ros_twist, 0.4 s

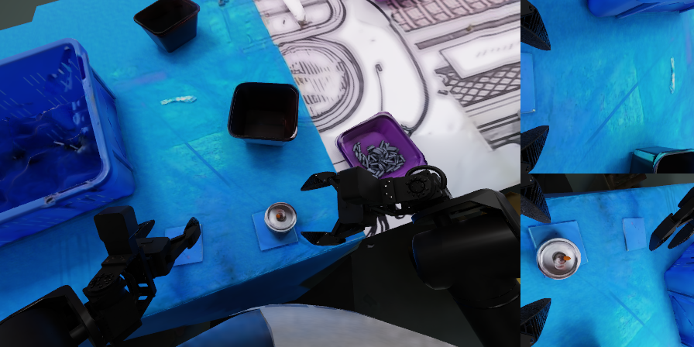R 245 -13 102, 0 71 -71, 100 0 -1, 92. L 218 285 81, 64 6 -77, 11 -99 2, 92. Camera 145 40 649, 32 7 -94, 5 -100 -6

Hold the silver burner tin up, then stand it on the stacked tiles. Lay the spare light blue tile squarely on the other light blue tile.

right_twist: {linear: {x: 0.000, y: 0.000, z: 0.000}, angular: {x: 0.00, y: 0.00, z: 0.00}}
right_gripper: {position: 0.092}
left_twist: {linear: {x: -0.102, y: 0.001, z: -0.028}, angular: {x: 0.01, y: 0.23, z: 0.20}}
left_gripper: {position: 0.092}
